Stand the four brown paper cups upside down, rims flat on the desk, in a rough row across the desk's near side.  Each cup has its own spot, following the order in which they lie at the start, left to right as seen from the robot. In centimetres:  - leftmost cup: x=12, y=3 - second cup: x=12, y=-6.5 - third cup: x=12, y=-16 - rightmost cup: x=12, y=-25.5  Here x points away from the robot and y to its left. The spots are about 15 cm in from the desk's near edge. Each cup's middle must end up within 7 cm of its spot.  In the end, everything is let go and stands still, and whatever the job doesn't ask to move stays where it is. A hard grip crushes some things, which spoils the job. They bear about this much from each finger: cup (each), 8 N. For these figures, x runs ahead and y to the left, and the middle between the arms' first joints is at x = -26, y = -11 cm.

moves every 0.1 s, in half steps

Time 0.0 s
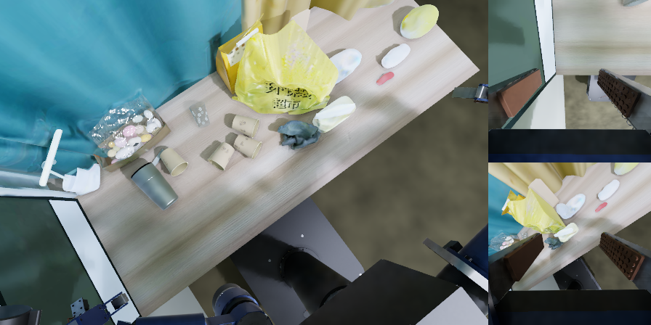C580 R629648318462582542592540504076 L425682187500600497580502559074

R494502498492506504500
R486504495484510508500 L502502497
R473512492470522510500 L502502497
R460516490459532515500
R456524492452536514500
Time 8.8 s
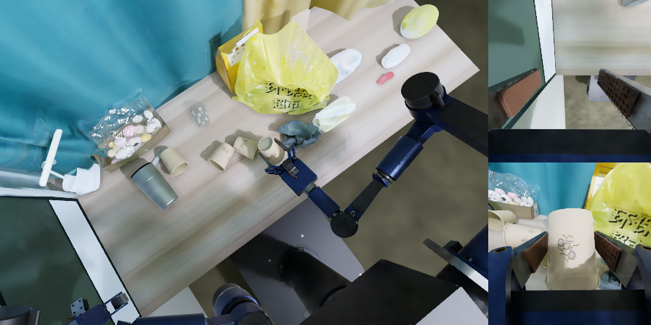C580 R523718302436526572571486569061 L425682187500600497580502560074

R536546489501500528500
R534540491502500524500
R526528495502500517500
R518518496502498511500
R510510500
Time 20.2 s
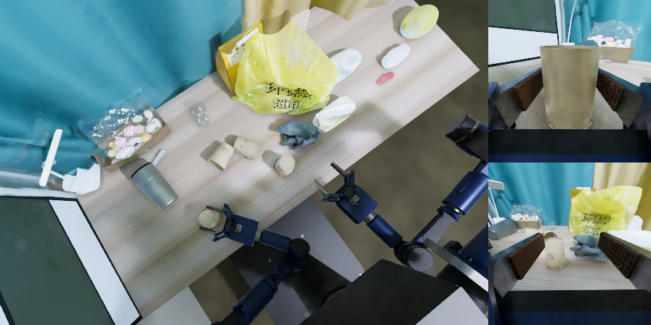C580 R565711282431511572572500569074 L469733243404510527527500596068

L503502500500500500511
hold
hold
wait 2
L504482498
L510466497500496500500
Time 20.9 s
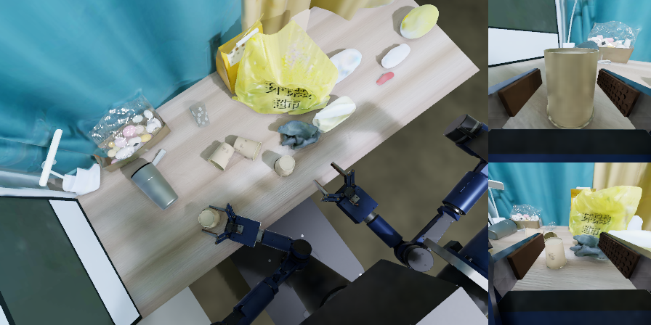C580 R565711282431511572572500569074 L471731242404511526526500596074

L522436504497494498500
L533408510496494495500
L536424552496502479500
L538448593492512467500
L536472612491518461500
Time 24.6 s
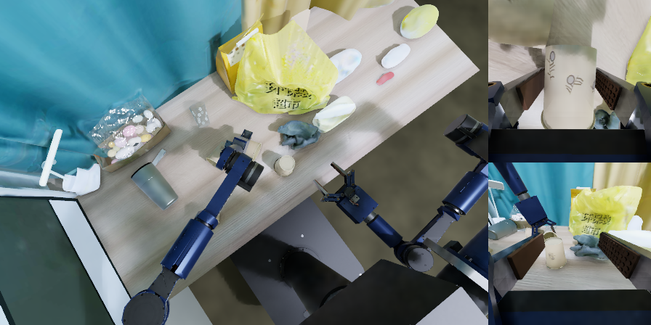C580 R565711282431511572572500569074 L505741306514594532532466588062

hold
hold
hold
hold
L506486502502500501500
L515472504503500502500
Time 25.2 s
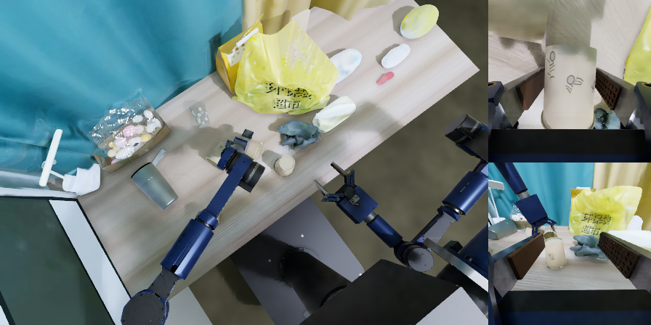C580 R565711282431511572572500569074 L507739307514594532532465588062

L516454502511504516500
L515440496516510525500
L512450491521518536500
L503464492523522542500
L508478486526524542500
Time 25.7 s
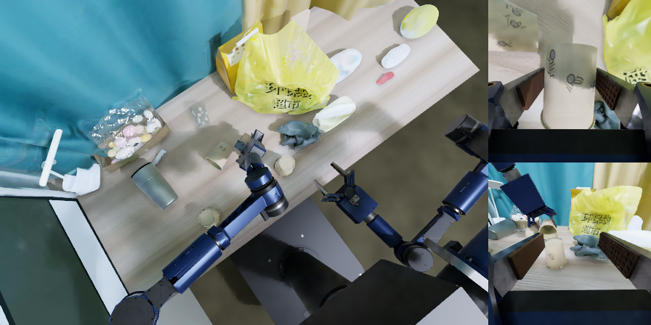C580 R565711282431511572572500569074 L508727306491587549554463576062

L508484483527524540500
L508492479526524539500
L510494477527524538500
L512496474525522534500
L509498472525520534500
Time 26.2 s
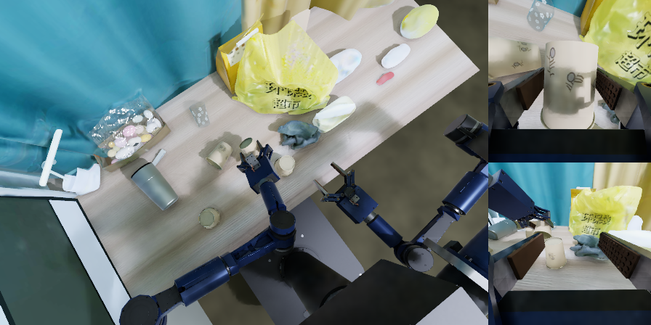C580 R565711282431511572572500569074 L509723301476565572580471552062

L507502470525520534500
L510506467522520531500
L510512467520518530500
L508516469520516533500
L512522471516516529500
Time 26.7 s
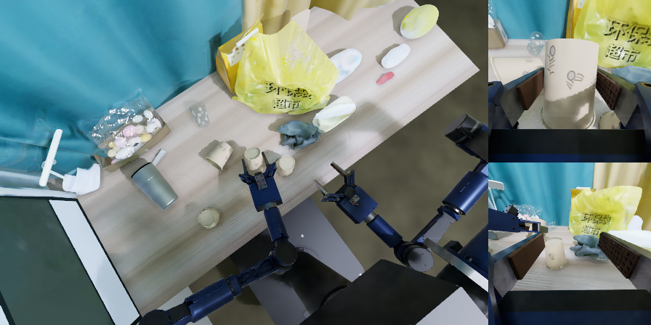C580 R565711282431511572572500569074 L512724294474540588594490532062

L516526472514514525500
L512520481508510519500
L511518488504508511500
L506506495504504505500
L500504497
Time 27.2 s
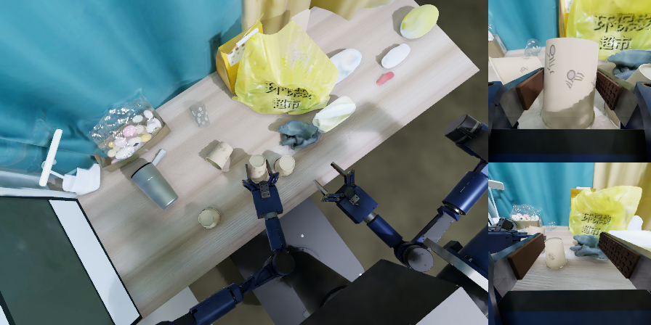C580 R565711282431511572572500569074 L515728290477531592597500524062

hold
hold
L502502494
L503504490
L505510484
L505512476
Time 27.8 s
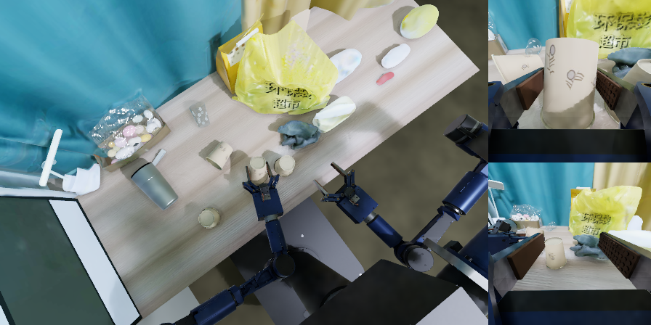C580 R565711282431511572572500569074 L515729289477531592597500524062

L507514470
L507516470
L508516473
L508516473
L506512479
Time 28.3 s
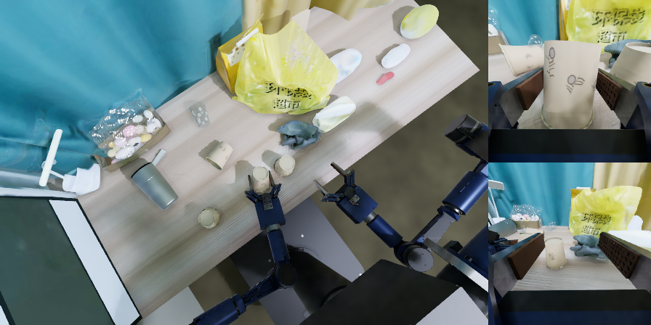C580 R565711282431511572572500569074 L517732281477530592597501524062

L504508485
L500504493500500500514
L501504496500500500514
L500502497500500500511
hold
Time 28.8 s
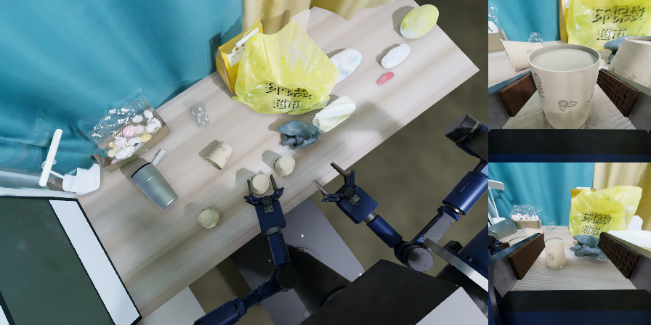C580 R565711282431511572572500569074 L517734279477531592597501524074

hold
hold
L499482502
L500466503500498500500
L498436509495498504500
L496410515491500506500
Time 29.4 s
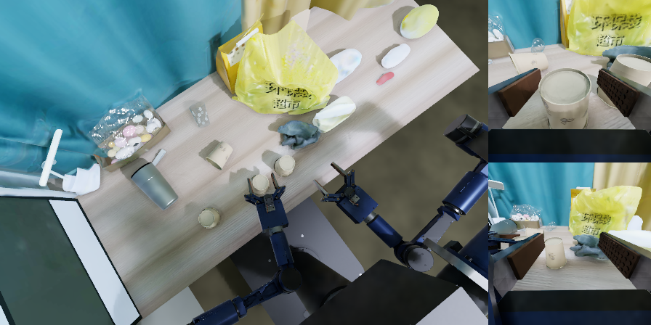C580 R565711282431511572572500569074 L518724280475533591597503525074

L486424525479502514500
L472452531464504525500
L464474535457508531500
L460490537455512534500
L452500537452512534500
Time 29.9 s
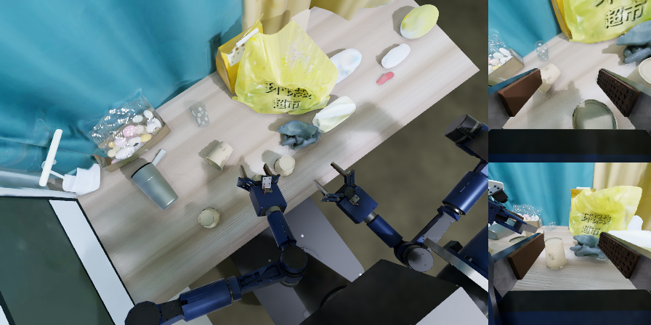C580 R565711282431511572572500569074 L511717286470556578594531514074

L450502537449514532500
L448502536445516527500
L446502535443516523500
L450500530444518511500
L456500525445520504500
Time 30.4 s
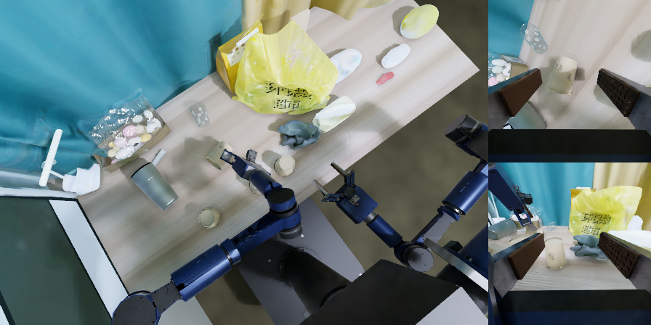C580 R565711282431511572572500569074 L496721294465582545583550475074

L464498518454518498500
L478500509463516492500
L485500504476512492500
L492498501485506494500
L497500500492504497500
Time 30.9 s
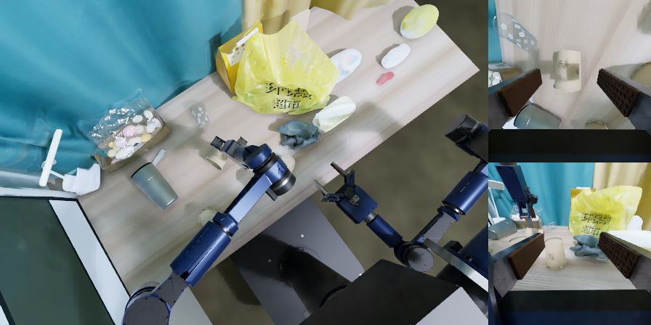C580 R565711282431511572572500569074 L490721296473594522579534450074

hold
hold
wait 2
L496502499
L496504499
L489528504500504500500
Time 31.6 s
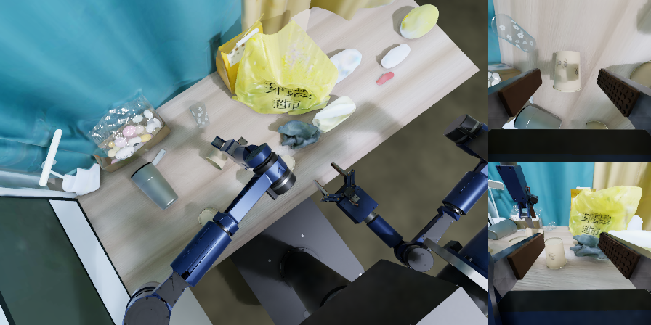C580 R565711282431511572572500569074 L490722296474594522579534448074

L483552510500506500500
L479572512500504500500
L476582515
L483566510
L491546506
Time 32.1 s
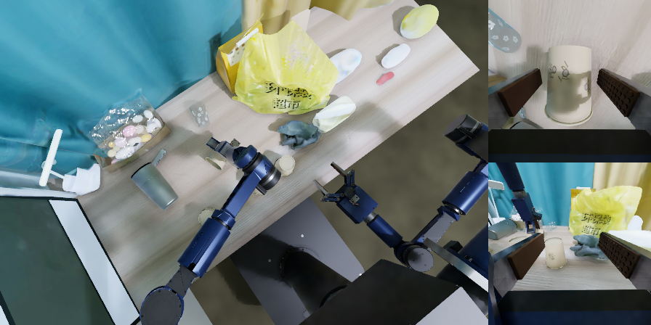C580 R565711282431511572572500569074 L484739300474594523578534447074

L498520503
L501506498
hold
hold
hold
L500500500500502500484
